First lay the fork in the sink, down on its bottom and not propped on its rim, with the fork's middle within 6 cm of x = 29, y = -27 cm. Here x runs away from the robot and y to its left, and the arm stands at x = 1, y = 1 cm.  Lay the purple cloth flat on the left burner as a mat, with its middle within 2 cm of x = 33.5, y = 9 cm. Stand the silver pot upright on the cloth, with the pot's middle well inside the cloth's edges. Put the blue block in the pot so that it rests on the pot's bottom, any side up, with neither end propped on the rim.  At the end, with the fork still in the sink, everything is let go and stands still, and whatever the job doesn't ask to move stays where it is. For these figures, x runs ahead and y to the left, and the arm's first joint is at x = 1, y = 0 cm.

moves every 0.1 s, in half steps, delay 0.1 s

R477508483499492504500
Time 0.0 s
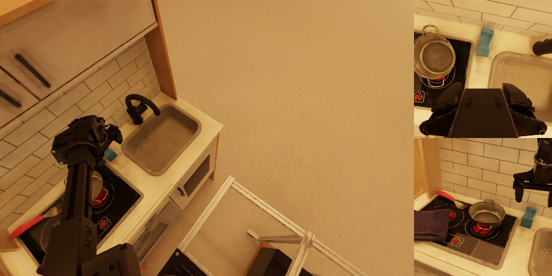C562 R437614301479596516455505411056

R457524462497480503500
R444528451497476505500
R436532444495474505500
R438530446495474505500
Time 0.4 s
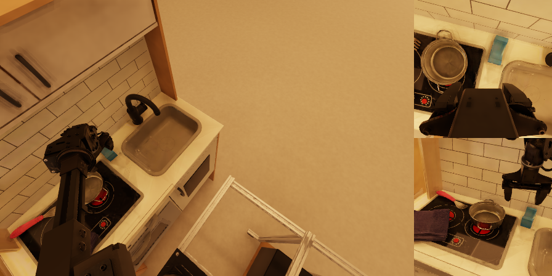C562 R430616296473595514462503408056

R441530447497472503500
R443532447497472503500
R440530445495474505500
R442532445495474503500
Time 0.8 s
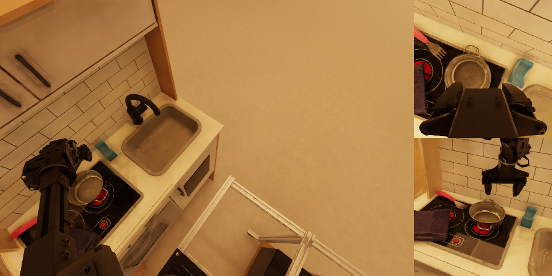C562 R418618288464593511476503403056

R442536445497474503500
R442534443497474503500
R444534442497472503500
R444534442497472503500
